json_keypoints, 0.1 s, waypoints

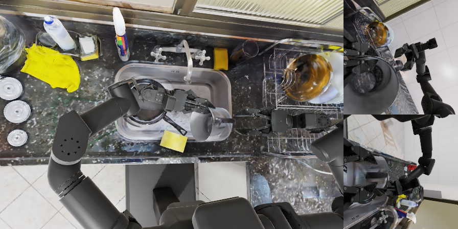R 350 -139 287, 0 93 -38, 100 0 -1, 45. L 400 -70 231, -22 -97 0, -90 21 -38, 8. Camera 305 210 906, 10 -18 -98, 0 -98 19
{"right": {"points": [349.5, -250.5, 331.9, 317.4, -139.3, 286.8, 382.1, -139.6, 286.4]}, "left": {"points": [427.1, 46.6, 230.4, 387.6, -67.5, 225.4, 412.8, -73.2, 235.9]}}

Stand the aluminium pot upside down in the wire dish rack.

{"right": {"points": [349.0, -243.1, 326.3, 324.8, -132.0, 281.1, 372.9, -132.2, 280.5]}, "left": {"points": [426.2, 46.8, 230.6, 391.1, -68.3, 226.8, 409.2, -72.3, 234.4]}}
